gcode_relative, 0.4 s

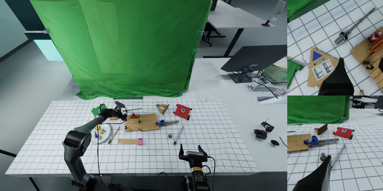R 177 -312 149, 95 -9 -31, -8 -100 4, 99. L 447 154 76, 47 -24 -85, -51 -86 -4, 69. Camera -58 -43 899, 65 2 -76, 2 -100 -1

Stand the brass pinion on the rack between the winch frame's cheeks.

T2 G91 G1 X-18.4 Y55.4 Z-1.9 A-1.1 B-2.0 C10.4 S69.3
